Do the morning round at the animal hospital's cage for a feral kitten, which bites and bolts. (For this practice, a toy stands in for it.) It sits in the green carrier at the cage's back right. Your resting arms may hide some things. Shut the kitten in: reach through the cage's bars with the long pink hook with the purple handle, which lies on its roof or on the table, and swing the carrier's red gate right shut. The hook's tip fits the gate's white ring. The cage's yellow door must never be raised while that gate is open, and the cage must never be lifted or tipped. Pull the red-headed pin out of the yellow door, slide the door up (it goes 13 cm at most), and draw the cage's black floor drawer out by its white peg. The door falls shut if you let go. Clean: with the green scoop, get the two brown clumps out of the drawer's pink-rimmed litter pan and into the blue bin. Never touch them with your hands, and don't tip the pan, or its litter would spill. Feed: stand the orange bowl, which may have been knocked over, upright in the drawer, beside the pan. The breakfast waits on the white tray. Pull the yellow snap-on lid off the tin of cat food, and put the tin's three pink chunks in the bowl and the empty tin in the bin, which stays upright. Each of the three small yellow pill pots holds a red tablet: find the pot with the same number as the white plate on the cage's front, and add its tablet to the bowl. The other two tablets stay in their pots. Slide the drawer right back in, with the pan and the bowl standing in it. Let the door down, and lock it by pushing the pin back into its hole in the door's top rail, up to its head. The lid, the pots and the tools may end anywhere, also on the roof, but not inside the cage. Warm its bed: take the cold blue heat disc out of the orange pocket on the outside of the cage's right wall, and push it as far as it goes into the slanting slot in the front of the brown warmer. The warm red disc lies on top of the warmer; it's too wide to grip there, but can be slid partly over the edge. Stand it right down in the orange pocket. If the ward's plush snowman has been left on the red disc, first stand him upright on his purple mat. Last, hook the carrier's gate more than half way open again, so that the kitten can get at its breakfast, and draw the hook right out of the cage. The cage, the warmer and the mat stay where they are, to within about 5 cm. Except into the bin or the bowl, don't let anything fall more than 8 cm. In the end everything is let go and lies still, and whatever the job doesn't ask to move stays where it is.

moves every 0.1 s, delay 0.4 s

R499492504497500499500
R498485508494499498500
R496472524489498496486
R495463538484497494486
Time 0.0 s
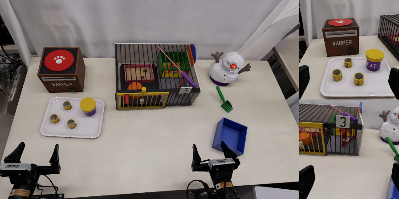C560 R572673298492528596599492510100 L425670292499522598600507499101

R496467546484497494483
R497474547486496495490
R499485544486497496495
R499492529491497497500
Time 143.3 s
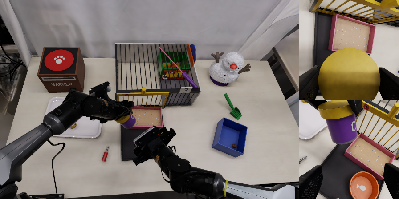C560 R512669304465566567578480560079 L491671324544585527587451512070

R503496502505496498500 L514495490500504494490
R503498502504496498500 L512495491501503495490
R503498502504497498500 L511496492501503495490
R503498502503497498500 L510497494501503496490
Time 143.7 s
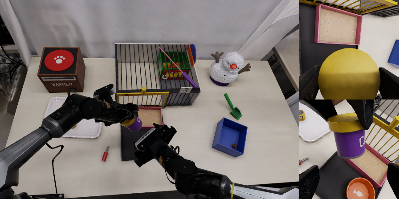C560 R512666304460562567572476565088 L497668320552582525583445507070

R504499502503497498500 L510497494501502496490
R504499502503497498500 L510498494500502496490
R503500502502498498500 L508499495500501497490
R503501502 L506500497
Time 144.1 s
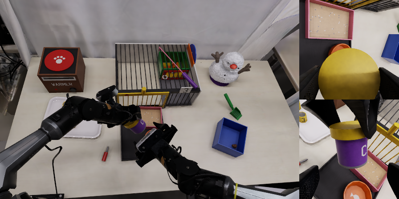C560 R512664304458560568570473567088 L499666318557579523581441503070

R503502502 L504501498
R502502502 L503501499
R502502502 L503501499
R502502501 L503501499
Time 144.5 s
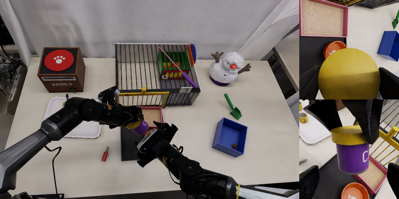C560 R512663304456559568568472568088 L501665316559577522579439502070

R502502501 L503501499
hold
hold
hold
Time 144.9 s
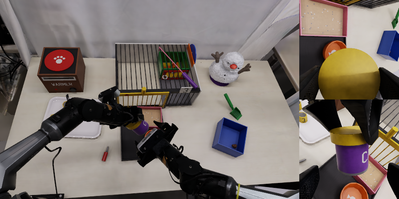C560 R513663304457559568567471568088 L502665316560577522579439502070

hold
hold
R495506508501499500500
R491512516
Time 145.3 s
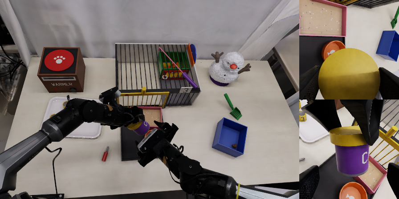C560 R513664305457559569567470568088 L502665316560577522579438502070

R487518521501498500500
R485521523
R487518519
R490515515500499501500
R492509510
R494506508
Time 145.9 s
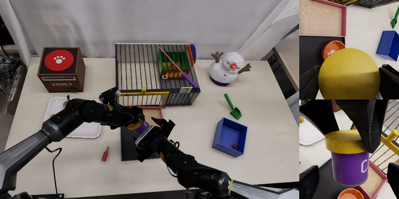C560 R510667310456557569566468568088 L502665316560577522578438502070

R497505505
R498505504
R499503503
R499502503
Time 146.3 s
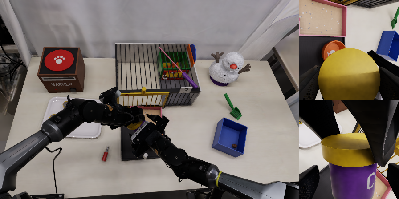C560 R507671314453556568564469570088 L502665316560577522578438502070

R499502502500501500460
R499502502500501500460
R499501502500501500460
R500500501500501500460
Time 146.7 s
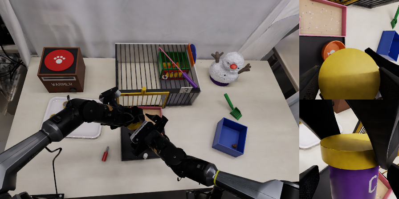C560 R506671314453556568564468570088 L502665316560577522578438502070

R500500501500501500460
R500500501500501500460
L497497502
L494494503
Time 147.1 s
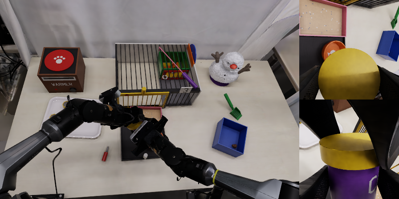C560 R506672315453557568564469570058 L502665316560577522579438502070

L491490504
L490486505
R502500501 L491487505
R503502501 L490486506
R504503501 L490485507
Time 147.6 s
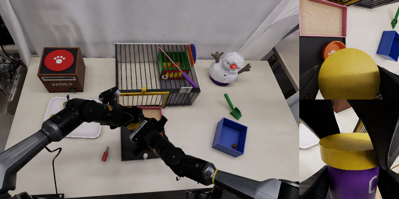C560 R506672315453557568564469570058 L502665316560577522579438501070

R505503501 L489484508
R505504501 L488483509503499499490
R502501500 L490486506
R497497499 L491491504
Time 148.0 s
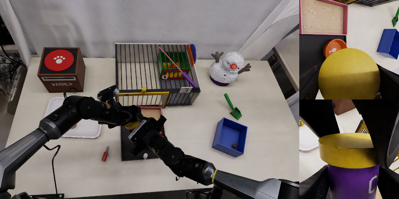C560 R505671315452556568564469570058 L500664316560578519579439502070

R496497499 L493493503
R496497499 L494495503
R496497499 L495497502
R497497499 L496498502
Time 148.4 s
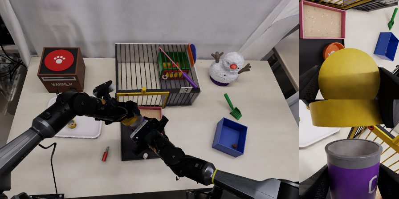C560 R507673315456557569566469568058 L498659318561576522578437501070

R497497499 L496498502
R497497499 L497499502
R498497500 L497499502
R498497500 L498499501
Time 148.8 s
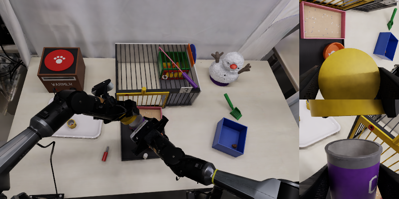C560 R507673315455557569566469569058 L497658318561576522578437501070

R499498500
hold
hold
hold
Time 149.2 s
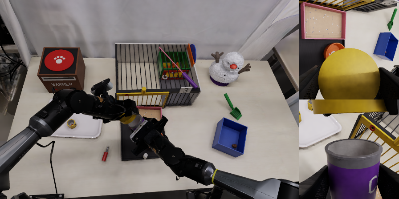C560 R507673315455557568565469569058 L496658318561576522578438501070

hold
R504507499499500498490 L495506506502499502490
R508515498499501496490 L491512512504498503490
R517525497498502491490 L483520520506498506490
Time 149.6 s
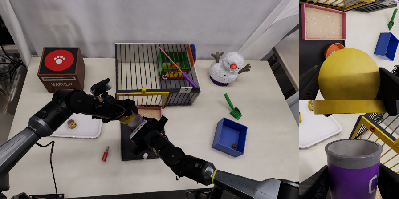C560 R506672315454557568565469569058 L496658319560577522578438501070

R525535496498504487490 L478528524508499508490
R530540497498505484490 L474533526509500510490
R524531498498505487490 L482527519506501508490
R525528497498504487490 L481528518505501508490
R528529496498504486490 L479530518506502509490
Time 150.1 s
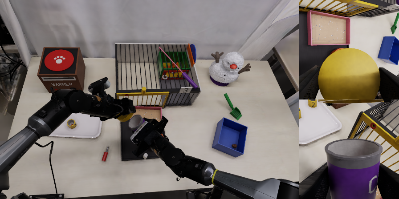C560 R508675315456559568564467569058 L493660322558577526580441499070

R534535494498505483490 L474536521507502511490
R527529495498504487490 L480529516505501508490
R528526495498504487490 L480529515505502509490
R531526494498504486490 L477531515505503510490
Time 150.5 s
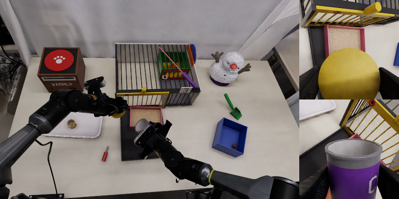C560 R515683314467564569562459567058 L486667328551580532585448493070

R537529493498504483490 L472536517506503512490
R530523494498504486490 L478530512504502509490
R530521493499503486490 L478530511503503509490
R532520493499503485490 L476532511504503510490
